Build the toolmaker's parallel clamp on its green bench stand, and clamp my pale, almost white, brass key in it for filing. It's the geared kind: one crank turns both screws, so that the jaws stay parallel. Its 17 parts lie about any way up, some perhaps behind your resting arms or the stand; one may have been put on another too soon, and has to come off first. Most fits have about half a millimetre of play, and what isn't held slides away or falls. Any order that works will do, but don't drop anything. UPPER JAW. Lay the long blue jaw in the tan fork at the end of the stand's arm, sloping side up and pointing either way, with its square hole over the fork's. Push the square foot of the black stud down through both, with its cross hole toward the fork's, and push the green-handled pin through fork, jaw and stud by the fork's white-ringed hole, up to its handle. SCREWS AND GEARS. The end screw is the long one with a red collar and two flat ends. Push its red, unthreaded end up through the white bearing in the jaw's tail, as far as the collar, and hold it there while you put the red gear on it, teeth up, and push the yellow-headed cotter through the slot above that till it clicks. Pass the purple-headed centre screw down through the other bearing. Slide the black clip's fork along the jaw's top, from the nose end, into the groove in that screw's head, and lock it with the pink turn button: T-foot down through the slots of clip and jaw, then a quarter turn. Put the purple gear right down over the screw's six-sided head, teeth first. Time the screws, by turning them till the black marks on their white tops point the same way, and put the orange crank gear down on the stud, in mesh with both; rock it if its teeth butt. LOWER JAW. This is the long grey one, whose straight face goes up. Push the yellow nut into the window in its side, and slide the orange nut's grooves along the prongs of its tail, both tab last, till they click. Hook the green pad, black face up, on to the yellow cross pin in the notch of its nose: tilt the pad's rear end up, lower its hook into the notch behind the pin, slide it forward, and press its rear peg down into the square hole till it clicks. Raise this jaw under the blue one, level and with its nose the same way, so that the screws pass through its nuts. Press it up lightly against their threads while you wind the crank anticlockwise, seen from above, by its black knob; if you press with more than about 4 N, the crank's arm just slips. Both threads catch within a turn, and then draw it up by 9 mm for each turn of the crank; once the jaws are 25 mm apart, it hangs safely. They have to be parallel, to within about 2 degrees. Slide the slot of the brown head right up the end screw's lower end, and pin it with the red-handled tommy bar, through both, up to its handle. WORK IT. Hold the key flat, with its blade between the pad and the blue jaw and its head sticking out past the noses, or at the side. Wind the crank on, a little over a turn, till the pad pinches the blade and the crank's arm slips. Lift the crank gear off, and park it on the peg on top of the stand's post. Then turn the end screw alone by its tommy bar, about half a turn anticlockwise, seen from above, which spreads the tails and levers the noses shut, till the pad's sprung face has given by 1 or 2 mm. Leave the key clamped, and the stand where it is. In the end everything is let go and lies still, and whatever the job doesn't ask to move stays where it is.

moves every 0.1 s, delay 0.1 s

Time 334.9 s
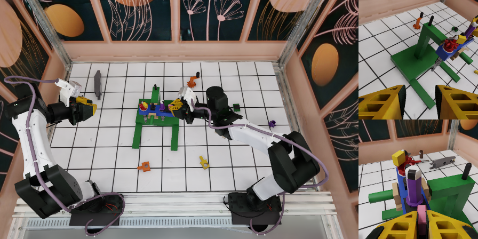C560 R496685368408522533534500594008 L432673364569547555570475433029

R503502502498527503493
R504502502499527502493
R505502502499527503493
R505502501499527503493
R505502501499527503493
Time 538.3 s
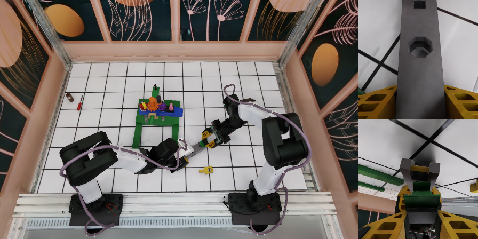C560 R531724353434572478549518415025 L512741341560572536551501414034

L502500498
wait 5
R499501502
R499502503502500501490
R498504503
R498505503
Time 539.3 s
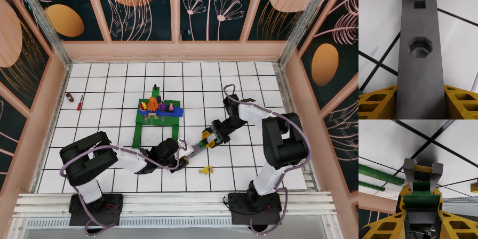C560 R531724353434572478549519415025 L512741341560572535551500414034

R499506502
R500507500
R500507499
R500507499
R500506499
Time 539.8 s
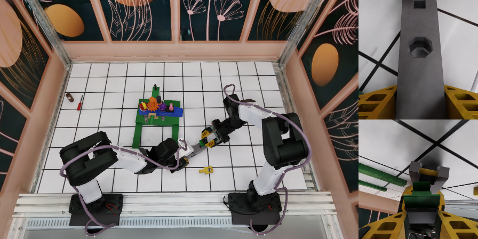C560 R531725354433572480549521415025 L512741341560572535551500414034

R500506499
R500506499
R500505499
R500505499
R500505499
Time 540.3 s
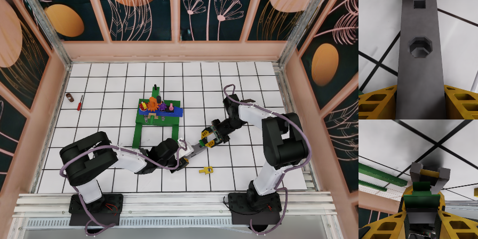C560 R531725354433572480549522415025 L512741341560572535551500414034

R500504499
R500502499
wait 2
R501501498
R502502496498500499490
R502502496
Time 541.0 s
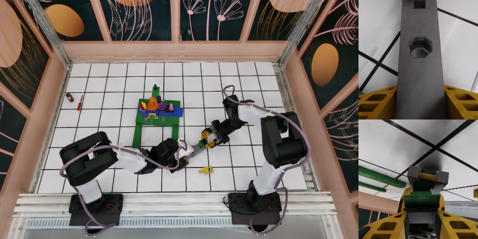C560 R531726354433572479549521415025 L512741341560572535551500414034

R503501496
R503502496
R503502496
R501503496
R500503496498499498490
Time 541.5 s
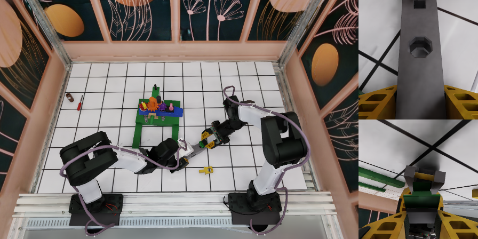C560 R531726353433571479548520415025 L512741341560572535551500414034

R500503497
R501502498
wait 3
R502501499498500498490
R503502499497501497490
R503502499495500496490
R502502498494500495490
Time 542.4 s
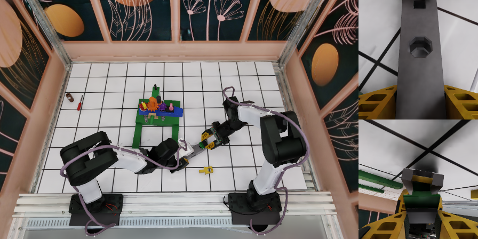C560 R531727353433571478549519415025 L512741340560572534550499414034

R502501499494500495490 L500499502
R502501499494500495490 L501498501
R502501499494500494490 L501499501
R501501499494500494490 L501499501
R501501499494500493490 L501498501
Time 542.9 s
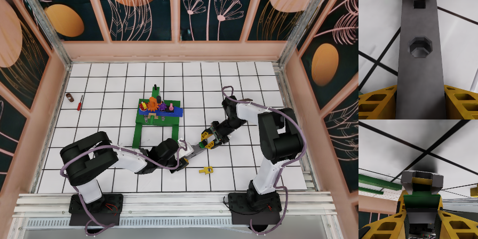C560 R531728353434571474549514414025 L512741340560572534550499414034

R501501499494500493490
R501501499494500493490
R501500499493500493490
R501500499493500493490
R501500499493500493490
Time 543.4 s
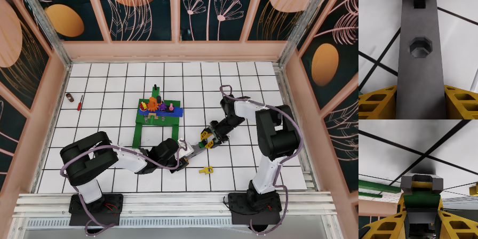C560 R531729354437571470549507413025 L512741340560572535550499414034

R500499499494500494490
R500499500495500494490
R500500500496500495490
R500501501497500496490
R500501501498500496490
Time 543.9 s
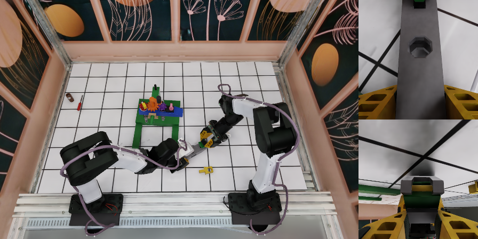C560 R531729354439571467550502413025 L512741341560572535550500414034

R500502500498500496490
R500501500499500496490
R500502500499500496490
R500502500499500496490
R500501501499500496490
R501501501499499497490
R501501500
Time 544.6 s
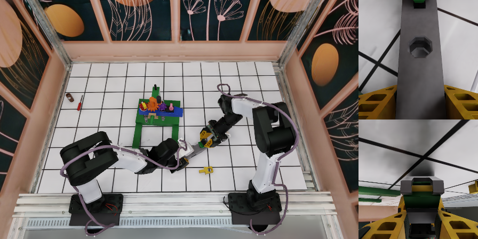C560 R530730354440572466550500413025 L512741341560572535551500414034

hold
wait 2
R503500501
R504499502499500500490
R505500502500500499490
R506500503501501498490
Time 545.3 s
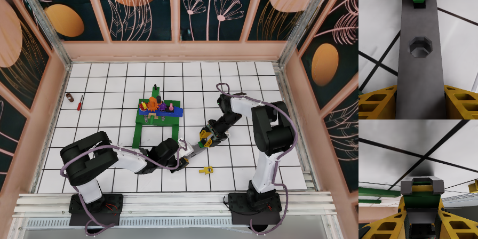C560 R530730355441572465550499413025 L512741341560572535551500414034

R506500502502500498490
R505500501502499497490
R505500501502499497490
R506500502502500497490
R506501502502500497490
R505501502502500497490
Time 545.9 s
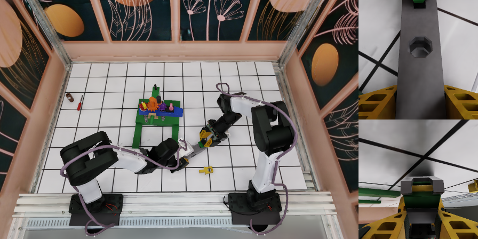C560 R530730355441573464550498413025 L512741341560572535551500414034

R505501501502500497490
R504501501502500498490
R504501502502500498490
R504500502503500498490
R503500501503500498490
R503500501503500498490
R503500501
R503500502502502499490
R504501503
R504501505502502500490
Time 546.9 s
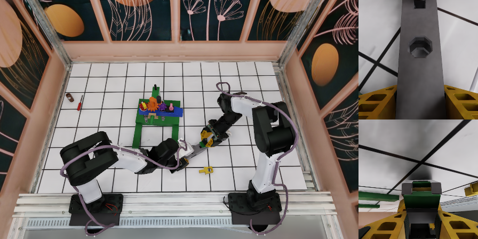C560 R532730355444576465551498414025 L512741340560572534550499413034

R505501505
R505502506503502500490
R505502506503502500490
R505502506503502500490
R505502506503502500490
R505502506503502500490
R505502505503502500490
R505502506503502500490
R505502505503502500490
R505502505
R505503505
R504503505
